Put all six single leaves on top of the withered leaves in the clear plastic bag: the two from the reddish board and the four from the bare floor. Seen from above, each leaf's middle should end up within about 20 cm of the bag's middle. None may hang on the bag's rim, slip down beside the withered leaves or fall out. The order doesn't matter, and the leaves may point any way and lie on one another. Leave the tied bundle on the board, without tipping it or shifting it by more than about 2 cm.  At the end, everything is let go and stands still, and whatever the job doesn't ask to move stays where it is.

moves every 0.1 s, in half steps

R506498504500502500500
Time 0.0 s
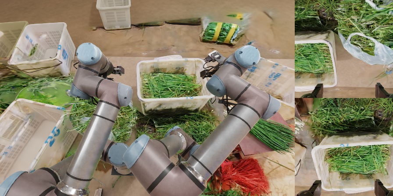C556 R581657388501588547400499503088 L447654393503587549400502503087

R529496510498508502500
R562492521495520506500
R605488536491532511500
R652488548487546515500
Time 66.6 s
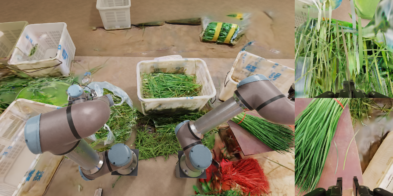C556 R734720386500600500504500600020 L382743396487595527506474596004

hold
hold
L500500500500500500515
L500502500500500500515
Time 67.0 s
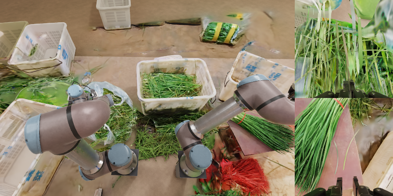C556 R734720386500600500504500600020 L382743397487595527506474596004

L500502500500500500515
L500502500500500500515
L500502500498500500512
hold
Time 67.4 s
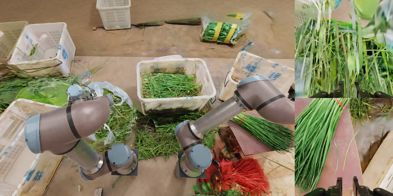C556 R734720386500600500504500600020 L382743397486595527506474596019

hold
hold
hold
hold
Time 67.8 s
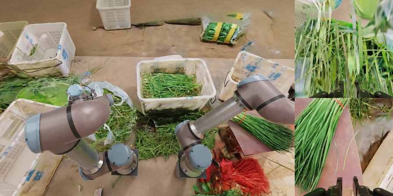C556 R734720386500600500504500600020 L382743397486596526506475597019

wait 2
L498500496502496498500
L491498483502488496500
L479498466502476494500
L467496440499460490500
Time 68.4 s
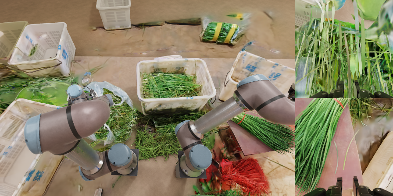C556 R734720386500600500504500600020 L381743395487596526501474597019

L457494415499442486500
L447492390499426482500
L441490366498410480500
L439488346498398476500
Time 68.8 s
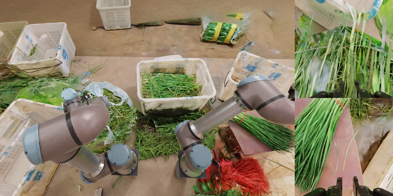C556 R734720386500600500504500600020 L375742383486597521472476593019

L442488328498386476500
L449486316498378474500
L456486305498370474500
L468486298498366476500
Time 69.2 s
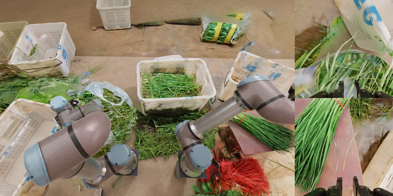C556 R734720386500600500504500600020 L368741362488598513429482568019

L479488295498364476500
L494488298496364478500
L504490303496366478500
L515490314496372480500
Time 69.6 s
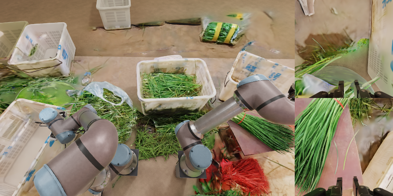C556 R734720386500600500504500600020 L366739338492599506402491519019

L524492327497378482500
L531492343497388484500
L533494363495400486500
L533494385495414488500
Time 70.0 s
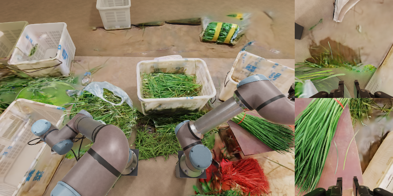C556 R734720386500600500504500600020 L369738318497600502404498471019

L531496407495430490500
L525498434498450494500
L517498457498468496500
L510500475500482498500
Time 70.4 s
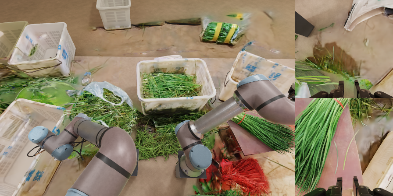C556 R734720386500600500504500600020 L372738309500600500414500450019

L507500487500490500500
L504500494
L504500496
hold
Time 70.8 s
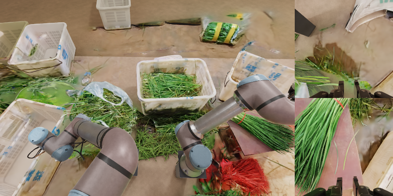C556 R734720386500600500504500600020 L373738308500600500415500447019

hold
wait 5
L496504502
L491512509
L483528515
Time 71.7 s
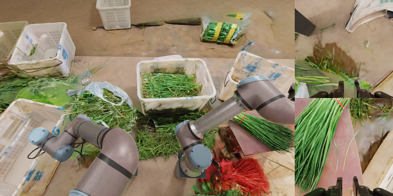C556 R734720386500600500504500600020 L372738308500600500415500447019

L474546524
L465566535
L457588544
L454610550
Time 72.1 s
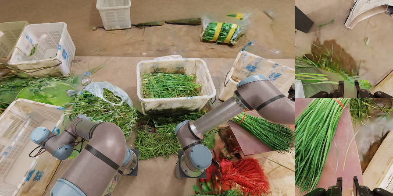C556 R734720386500600500504500600020 L368745312499600500415500447019

L454632554
L457652558
L464670557
L474686552
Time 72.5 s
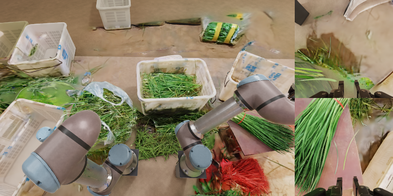C556 R734720386500600500504500600020 L363762319499600500415500447019

L488700547
L503708538
L518714529
L536716517
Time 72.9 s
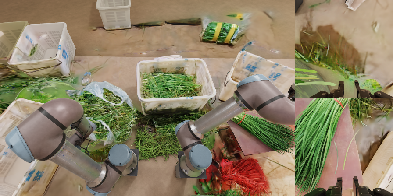C556 R734720386500600500504500600020 L362787324499600500415500447019

L552712504
L568706493
L581694479
L592680468
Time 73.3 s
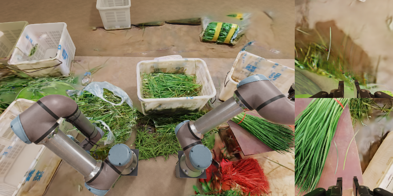C556 R734720386500600500504500600020 L369812324499600500415500447019

L599664458
L602646450
L604628443
L602610442
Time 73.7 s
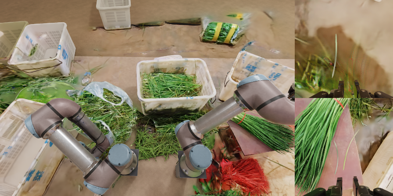C556 R734720386500600500504500600020 L380830319499600500415500447019

L596592442
L586574445
L574558452
L561544459
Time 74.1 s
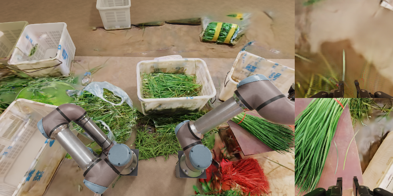C556 R734720386500600500504500600020 L390840312499600500415500447019

L546530470
L530518479
L519510488
L511506493
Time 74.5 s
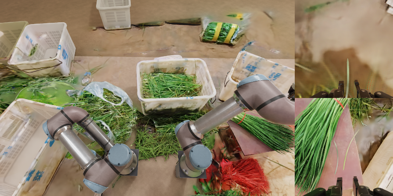C556 R734720386500600500504500600020 L395843309499600500415500447019

L506504496
L504502498
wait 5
L500508498
L502516496
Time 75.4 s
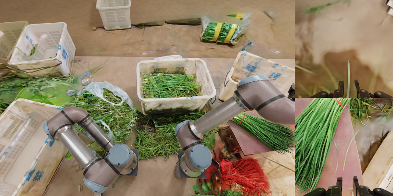C556 R734720386500600500504500600020 L395843309500600500415500447019

L502524494
L500528494
L499528492
L499526492
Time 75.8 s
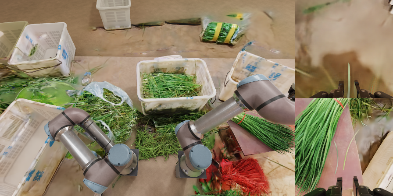C556 R734720386500600500504500600020 L396846308500600500415500447019

L500524494
L500520494
L498520496
L498518498
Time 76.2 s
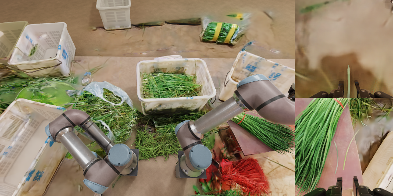C556 R734720386500600500504500600020 L396849307500600500415500447019

L498516498
L498516500
L498514500
L498512500
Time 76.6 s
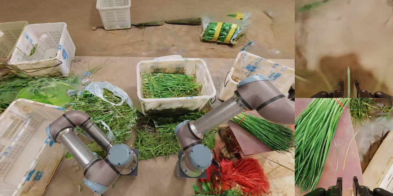C556 R734720386500600500504500600020 L396851307500600500415500447019

L498512500
L498510500
L498510500
L498508500
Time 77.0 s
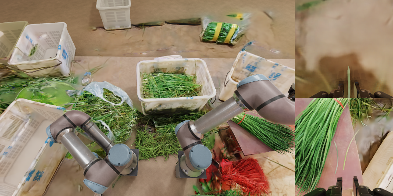C556 R734720386500600500504500600020 L396852307500600500415500447019

L498508500
L498508500
L498510500
L498510500
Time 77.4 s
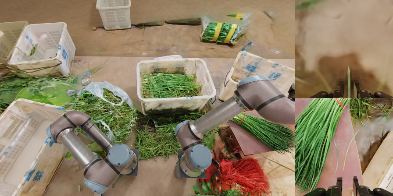C556 R734720386500600500504500600020 L396853307500600500415500447019

L498510500
L498510500
L498508500
L498506500
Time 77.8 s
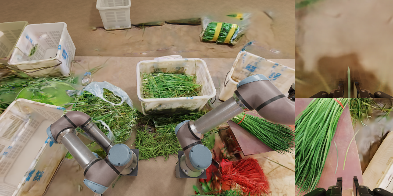C556 R734720386500600500504500600020 L396854307500600500415500447019

L500504500
hold
hold
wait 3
L498500500500500500484
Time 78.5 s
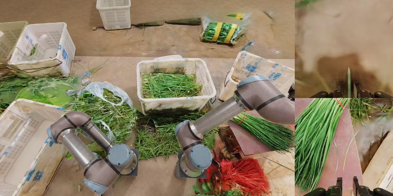C556 R734720386500600500504500600020 L396854307500600500415500447019

L498500500500500500484
L498500500500500500484
hold
L500500500500500500491
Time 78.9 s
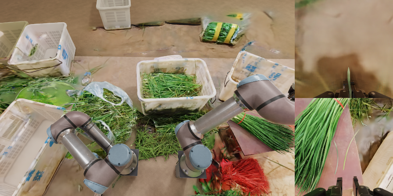C556 R734720386500600500504500600020 L396854307500600500415500447005

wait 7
L498488498
L496476496
L494466495
L491458493
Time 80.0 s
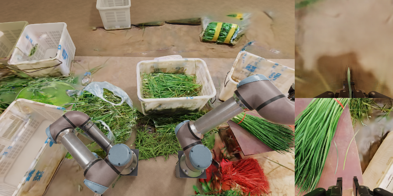C556 R734720386500600500504500600020 L395852307499600500415500447005

L493464493
L493462493
L493462493
L493458493
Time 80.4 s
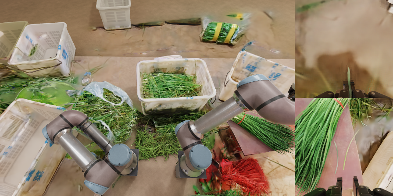C556 R734720386500600500504500600020 L394847307499600500415500447005

L493456491
L495464492
L498474494
L500484496
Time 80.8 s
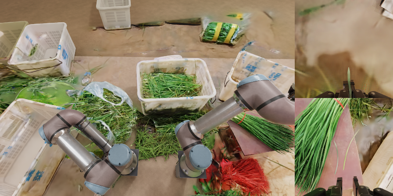C556 R734720386500600500504500600020 L393843306499600500415500447005

L502492496
L502496496
L502498496
hold
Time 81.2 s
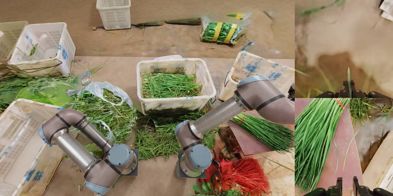C556 R734720386500600500504500600020 L393842306500600500415500447005

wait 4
L498500502
L491494509
L479486516
L466474527
L453460536
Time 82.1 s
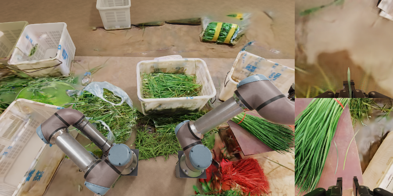C556 R734720386500600500504500600020 L391841307500600500415500447005

L441444545
L432428552
L426410556
L422394558
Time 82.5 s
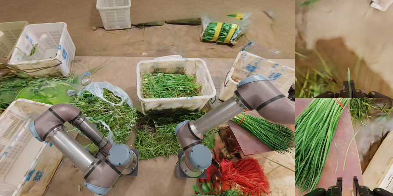C556 R734720386500600500504500600020 L383833313500600500415500447005

L422376558
L424358554
L430342550
L437328543
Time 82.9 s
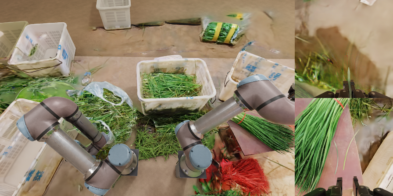C556 R734720386500600500504500600020 L374817320500600500415500447005

L449316534
L462306525
L477300514
L492298503
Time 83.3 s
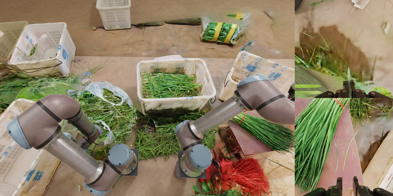C556 R734720386500600500504500600020 L368794324500600500415500447005

L507300491
L522306478
L536314469
L547324460
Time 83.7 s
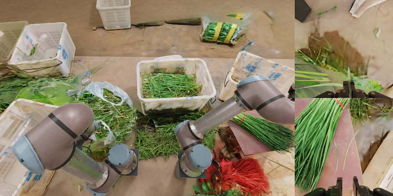C556 R734720386500600500504500600020 L370770322500600500415500447005

L556338453
L564352449
L568370444
L570386444
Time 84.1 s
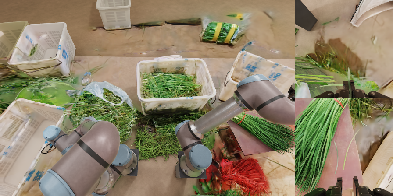C556 R734720386500600500504500600020 L377752316500600500415500447005

L568404446
L562420451
L555436455
L545452464
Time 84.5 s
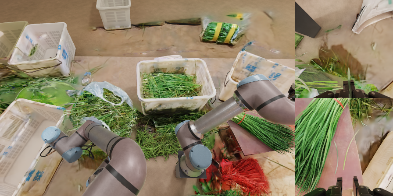C556 R734720386500600500504500600020 L384741310500600500415500447005

L534466473
L523480482
L513490489
L507496493
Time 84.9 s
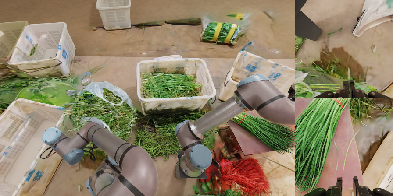C556 R734720386500600500504500600020 L387738308500600500415500447005

L504498498
hold
hold
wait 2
L498502502500504500495
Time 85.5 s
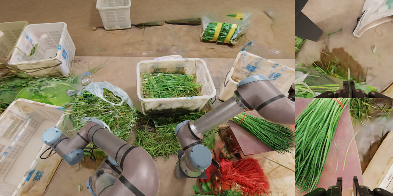C556 R734720386500600500504500600020 L388738308500600500415500447005

L495502510500510500495
L488502525502522502495
L481502542502536504495
L473502560504550506495
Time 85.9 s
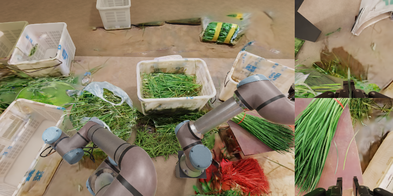C556 R734720386500600500504500600020 L387738310499600500411500454005

L466502581505566510495
L464504597505578512495
L463506613505592514495
L464506629505602514495
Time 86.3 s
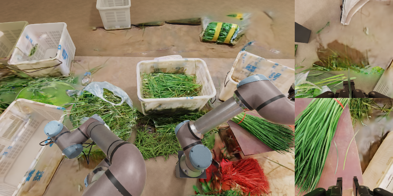C556 R734720386500600500504500600020 L383739321496600503401496483005

L469508643505610516495
L474510655505616518495
L481512662504620520495
L490514669504624522495
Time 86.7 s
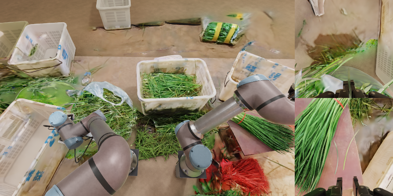C556 R734720386500600500504500600020 L380740338492599508405489530005

L500514673504624522495
L510516672504624524495
L520516669504622524495
L527518664502618524495
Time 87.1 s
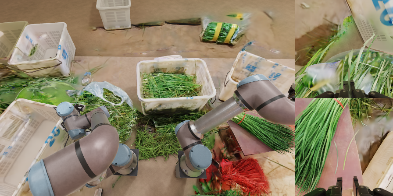C556 R734720386500600500504500600020 L380742359488598515434481573005

L535518656502612524495
L540518645502604524495
L541516633502596522495
L542514617504584520495
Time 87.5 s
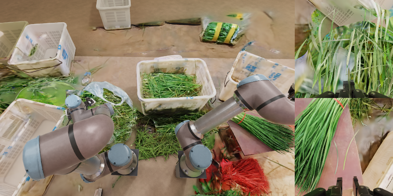C556 R734720386500600500504500600020 L385745376487597521474476594005

L538512599503572518495
L533510580503558514495
L525506558501542512495
L515504537501526508495
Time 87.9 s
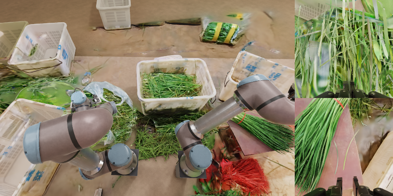C556 R734720386500600500504500600020 L389746386487596525501474597005

L508502521500514504495
L503500512500506502495
L501500508
L500498506
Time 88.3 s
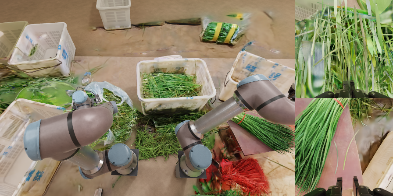C556 R734720386500600500504500600020 L390746388487596526505475597005

L500498504
hold
hold
hold
hold
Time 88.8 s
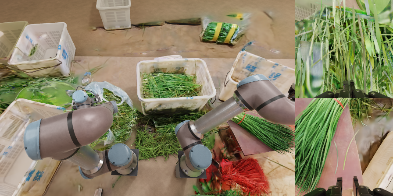C556 R734720386500600500504500600020 L390746388487596526506474597005

L500502498500500500535
L500504498500500500535
L500504498500500500535
L500504498500500500535
